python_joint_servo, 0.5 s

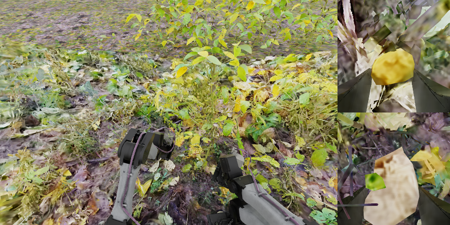R joints 9 40 10 -23 15 38, 186 -226 139, 62 -17 -76, -49 -84 -21, 58. L joints -24 134 62 29 14 11, 433 -1 40, 55 -51 -66, -67 -75 2, 46. Camera -197 80 987, 71 -10 -69, -14 -99 0
right.servo_j([0.150, 0.691, 0.167, -0.393, 0.267, 0.661])
right.gripper.move(0.058)
left.servo_j([-0.426, 2.333, 1.083, 0.507, 0.239, 0.195])
left.gripper.move(0.046)

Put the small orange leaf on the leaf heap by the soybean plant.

right.servo_j([0.879, 1.238, 0.374, -0.273, 0.768, 1.308])
right.gripper.move(0.051)
left.servo_j([-0.455, 2.489, 1.293, 0.486, 0.238, 0.198])
left.gripper.move(0.040)
